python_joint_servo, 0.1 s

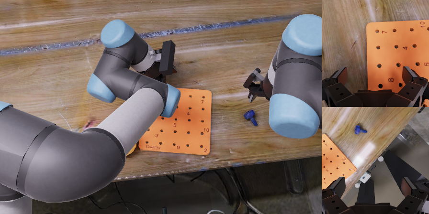R joints -203 -113 114 -88 -92 29, 338 -254 298, -5 -1 -100, -78 -63 5, 85. L joints -212 -59 104 -144 -119 70, 547 -69 62, -12 -49 -86, -97 25 0, 85. Camera 26 36 1137, 39 -5 -92, -14 -99 0
right.servo_j([-3.535, -1.971, 1.987, -1.541, -1.603, 0.500])
right.gripper.move(0.085)
left.servo_j([-3.700, -1.038, 1.807, -2.510, -2.073, 1.230])
left.gripper.move(0.085)

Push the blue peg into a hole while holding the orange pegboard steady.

right.servo_j([-3.514, -1.899, 1.965, -1.550, -1.633, 0.677])
